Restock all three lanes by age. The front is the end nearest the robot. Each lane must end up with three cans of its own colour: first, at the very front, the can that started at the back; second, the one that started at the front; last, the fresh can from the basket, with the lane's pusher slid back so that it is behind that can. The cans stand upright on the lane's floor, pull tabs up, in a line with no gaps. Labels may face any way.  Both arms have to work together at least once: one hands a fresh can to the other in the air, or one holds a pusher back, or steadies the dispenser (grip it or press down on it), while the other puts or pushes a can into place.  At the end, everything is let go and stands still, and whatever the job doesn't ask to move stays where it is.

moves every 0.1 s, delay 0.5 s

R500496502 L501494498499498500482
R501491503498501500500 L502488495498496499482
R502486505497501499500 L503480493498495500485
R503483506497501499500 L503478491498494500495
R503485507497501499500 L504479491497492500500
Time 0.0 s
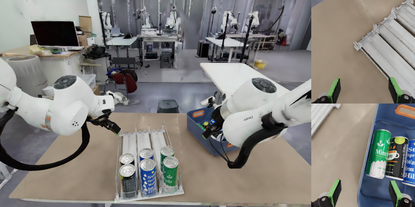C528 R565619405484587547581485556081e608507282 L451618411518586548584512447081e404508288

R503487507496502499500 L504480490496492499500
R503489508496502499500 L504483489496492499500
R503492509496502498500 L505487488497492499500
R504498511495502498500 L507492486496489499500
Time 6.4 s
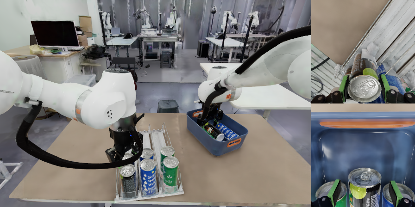C528 R575641438501600496592501539078e598527337 L477620362500600500571500570054e412511270

R500501500 L499491507500493500490
R501502499 L499491511501489500490
R501501500501500499460 L498493517501486500490
R501501500501500499460 L498495520501484500490
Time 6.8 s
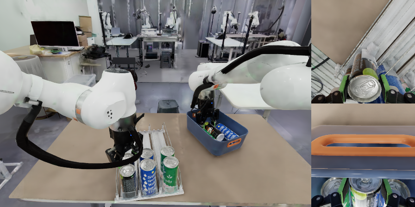C528 R575639439512594468592502539059e595538347 L477620362500600500570500571054e412511270

R501500500500500499460 L497495523501487501490
R501500499500500500460 L497495523501490501490
R501494499500500500460 L497496523501495501490
R501488499500501500460 L496496523
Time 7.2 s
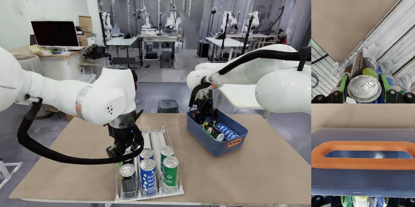C528 R575640439512594468592502540057e594540349 L477618364500600499559501581054e413511272

R501480499 L496496524
R500476499 L496496525
R499472499500499500490 L496496527
R498468498 L496496528
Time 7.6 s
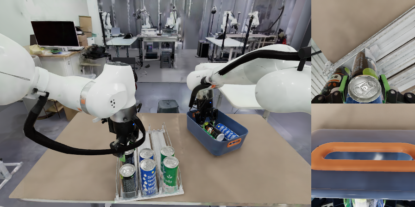C528 R575640439512594468592501540053e594540349 L476618372500600499546501589054e415510278

R495461496502497500490 L496496529
R493457496503496500490 L496496529
R492456494503495500490 L496496529
R491458493503495501490 L496496529
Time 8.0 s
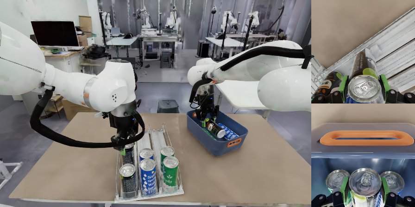C528 R575631439512594469592501540053e594537347 L474618380499600499546501589054e416509285

R490464494504495502490 L496496528
R488468493505494501490 L496497528
R481475489506490503490 L496496527
R474479487507487505490 L496496527
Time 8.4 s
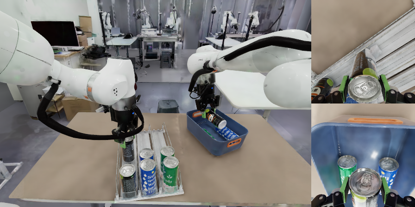C528 R572614438513595473589501545053e594532342 L473618390499600499546501589054e416509294

R463482481509483509490 L496496526
R455482477511478512490 L496496524
R446484473512475515490 L496496522
R442486470512475517490 L496495521
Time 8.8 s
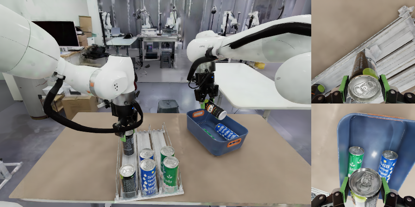C528 R566601436512598481584501554053e595525334 L472618400500600499546501589054e416509303

R440489471512476519490 L496495519
R440491471512477519490 L497495518
R443493472510481518490 L497495515
R446495474509485518490 L497495513
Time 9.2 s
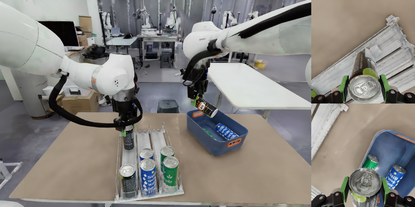C528 R546593427498600498562503578053e596516320 L471618408500600499546501589054e415511311

R449500476507488520490 L498495509
R451503476505490522490 L498495506
R451507477503489525490 L498495504
R449509477502488527490 L498495504
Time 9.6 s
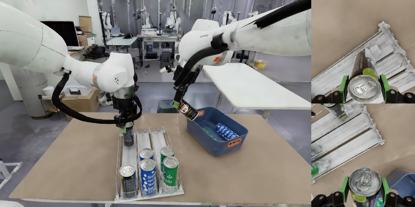C528 R524589417474596508535502594053e598511307 L470618413500600499546501589054e414512315

R449512478501487528490 L498495504
R451512479501488527490 L498496503
R456510482501489525490 L499498501
R461509483501489523490
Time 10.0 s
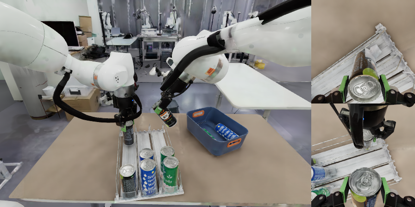C528 R499590406441581508515501599053e597510303 L470618415500600499546501589054e414512317

R469506488500492518490
R476504491500494514490
R488499495501497507490
R495497497
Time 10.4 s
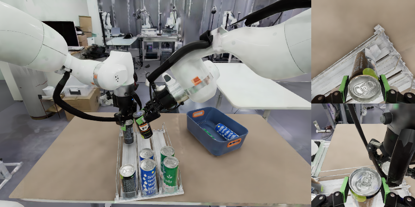C528 R479596396415553496496502600053e593512309 L470617416499600499546501589054e414512317

R500496501
R499496499
R499498499
R499498499
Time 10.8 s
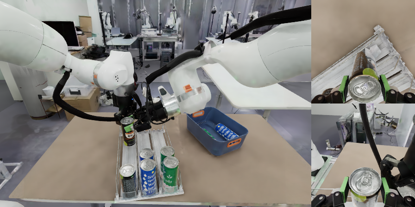C528 R470599392407535488487500599053e590516316 L470617416499600500546501589054e414512317

R500498500
hold
hold
hold
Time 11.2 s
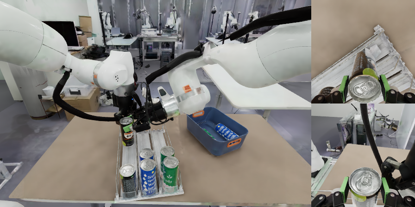C528 R470598392407535488487500599053e590516317 L470617416499600500546501589054e414512317

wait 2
R500504499
R500509499
R500516500
R499520501
R499524501 L500491500
R499525501 L500481499
R499525501 L500469498
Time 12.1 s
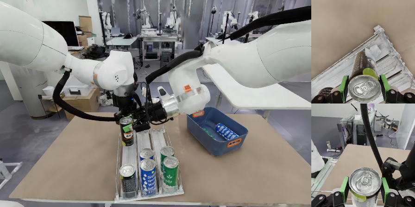C528 R470599392407536487487500599053e590516318 L470617416499600500546501589054e414512317

R499525501 L500465497499501499490
R499520501 L501463498
R498515501 L501463498499502499490
R498506501 L502466495
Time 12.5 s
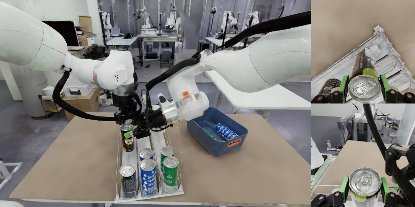C528 R470609392407535487487500599053e588519322 L470614416499600500546500589054e414512315

R499502501 L503469493
L503476494499502499490
R500500503 L503481493
R500500503 L503490483498503499490
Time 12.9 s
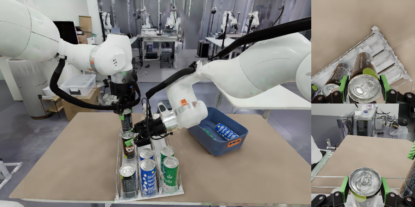C528 R470617392407535487487500599053e587521325 L469599416499600501547499588054e414510310

R500500503 L504493474498504500490
R500500503 L504495458499505500490
R500500502 L505496448499505499490
L505498442499505499490
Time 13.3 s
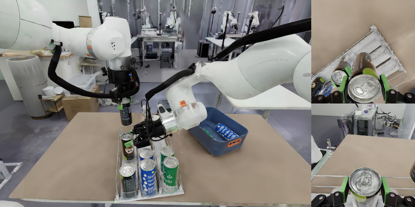C528 R470618391407535487486500599053e586522326 L469588415499600501548499588054e414510306

L505499444499506499490
L507501448499506499490
L507502450499505499490
L509502449499505499490
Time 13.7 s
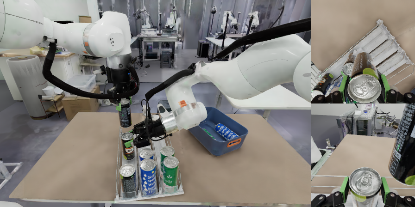C528 R470617392407535488487500599053e586522326 L470585400499600501554500584054e415509294

L510503446499505499490
L511502445499505499490
L511503445499505500490
L512503448498505500490
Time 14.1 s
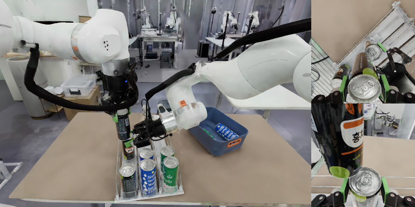C528 R470617392407535488487500599053e586522326 L472585380499600501560500580054e413511274

L512504450499504500490
L510503456499504499490
L509503460499503499490
L507503469498502500490
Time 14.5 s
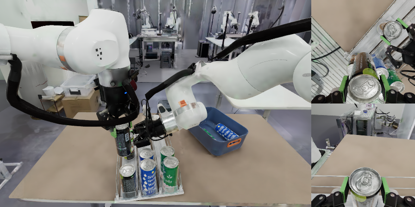C528 R470617392407535488487500599053e586522326 L475585358499600501566500575054e409515258

L506503475499502500490
L504502486
L502501493
L501501497
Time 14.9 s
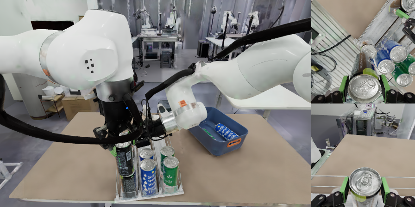C528 R470617392407535488487500599053e586522326 L479586340500600501570499572054e403521247

L502501498
L502501497
L502501497
L502500498
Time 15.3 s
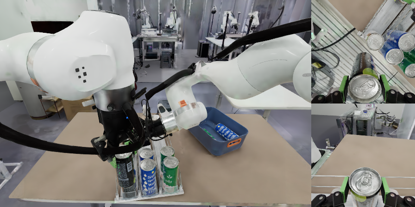C528 R470617392407535488487500599053e586522326 L480587335500600502571499571054e401523244

hold
hold
hold
hold
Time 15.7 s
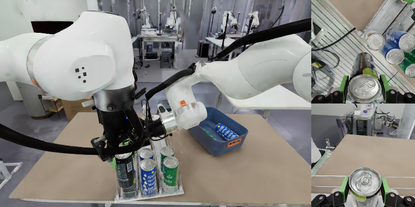C528 R470617392407535488487500599053e586522326 L480587334500600501571500571054e401523244

hold
L499506500502500502490
L499511501504500504490
L499521501505500503490
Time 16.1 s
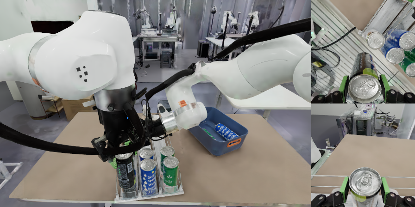C528 R470617392407535488487500599053e586522326 L481587334500600500571500570054e401523244

L500526501505500501490
L500533500504500500490
L502535498503500500490
L502531498
L502526499502500499490
L501516503
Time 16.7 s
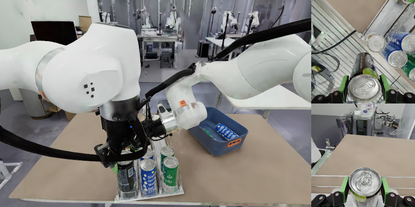C528 R470617392407535488487500599053e586522326 L480594334496600505571499570054e402524243

L500510507
L499503513
L499501518
L497500523
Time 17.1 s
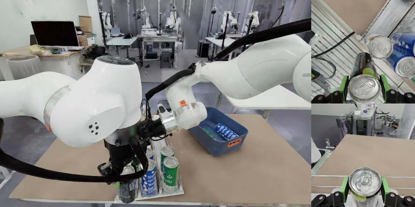C528 R470617392407535488487500599053e586522326 L481606334495600508571498570054e402525242

L497500524
L497500524
L497499523
L497499517
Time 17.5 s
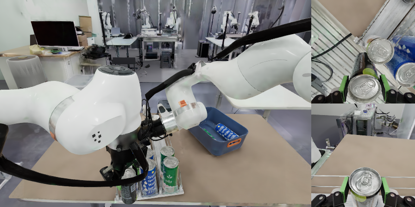C528 R470617392407535488487500599053e586522326 L481609338496600509571497570054e404523244

L497500512
L498503505
L498506503
L498513501499500500490
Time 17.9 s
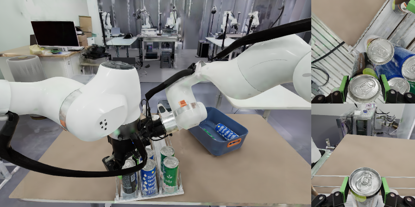C528 R470617392407535488487500599053e586522326 L480609347496600508571497570054e408520249

L499517500498500500490
L500519500497500499490
L500518501
L499515501499501500490
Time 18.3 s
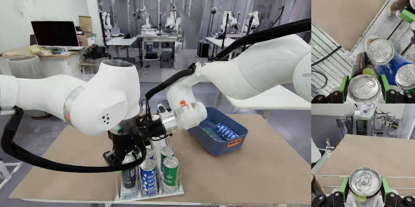C528 R470617392407535488487500599053e586522326 L479610350496600508571497570054e409518251

L500513500
L501506500
L500502501
hold
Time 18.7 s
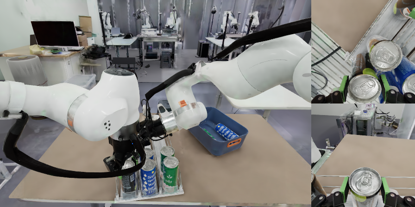C528 R470617392407535488487500599053e586522326 L478616349496600505571499571054e410517255

hold
R501499496500500500528 L500500500500500499514
R501498491500500500528 L500500500500500499507
R502485487500500500528 L499499500500500500507
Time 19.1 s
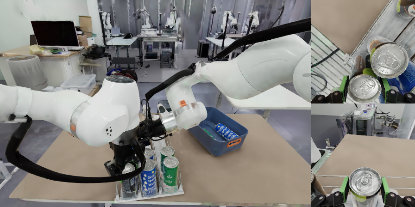C528 R470617392407535488487500599053e586522326 L478620349496600504571500570054e411516257

R503473484499500500521
R504464487499500500514 L499492499499500500500
R505463488499500500506 L500484500498500499500
R513473494499501498500 L501476500497500498500
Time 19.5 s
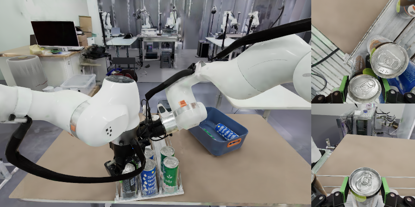C528 R470617391407535488487500599057e587521325 L479620350497600504571500570057e411516257

R521481497499501497500 L500474500497500498500
R529486500498503496500 L500477499
R532485500498503496500 L500480499
R538489502498506492484 L502485501
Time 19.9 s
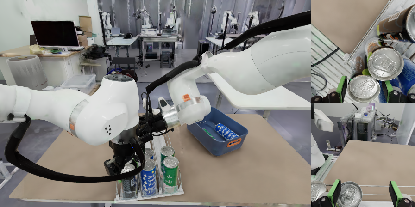C528 R470603387407535489488499599081e590516316 L479617350498600503571500570061e410516256

R542494505496509490484 L503488503
R550498512496514486487 L505491506
R555500515495516483500 L507492508
R560499518495519479500 L510492510
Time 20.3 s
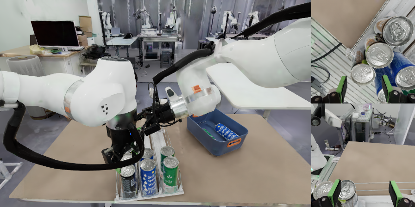C528 R481595389408539493493501600081e595511306 L479608350500600501571500570061e409517255

R561500519494520478500 L511492511
R563502520494521478500 L512493512
R563503520494521478500 L512493513
R559503519495519479500 L513494513
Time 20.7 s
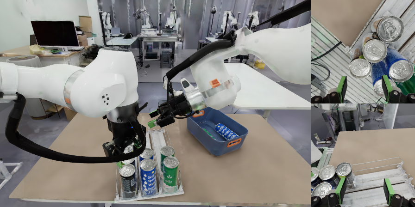C528 R501593395417555508513505599065e600508294 L481604351500600501571499570061e410516256

R555503517495518480500 L514494512
R552507515495516482500 L513495512
R551509515495516482500 L512496512
R550517514495517482500 L511497511
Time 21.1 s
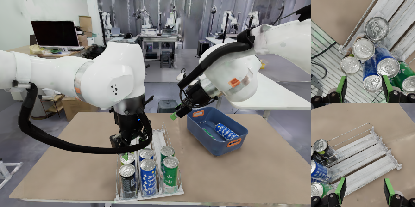C528 R527592405442578525544504590065e603507284 L486600356500600501571500570061e412514262

R550522514495517481500 L510497510
R550527515495517481500 L508497508
R549528515496518482500 L506498506
R546529514496517483500 L503499503
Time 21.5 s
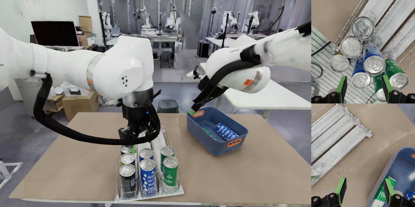C528 R547593412468590530563496578065e601508282 L490598360500600501571500570061e414512268

R543530512496516483500 L501500502
R538526511496515485500
R533524511497513486500
R526518507498510490500
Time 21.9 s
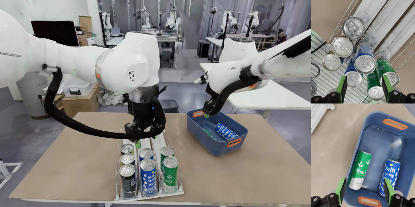C528 R571603419503596528579481558065e600508291 L494597363500600501571500570061e416511273

R521514505498508492500
R510506501499504495500
R503502500
R499501498
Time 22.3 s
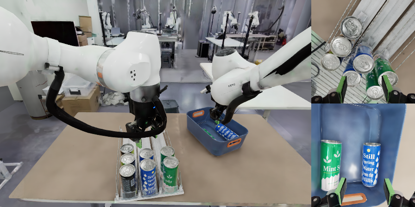C528 R588614424528594519584466542065e603509303 L495597364500600501571500570061e416510274

R501501497
R501501497
hold
hold
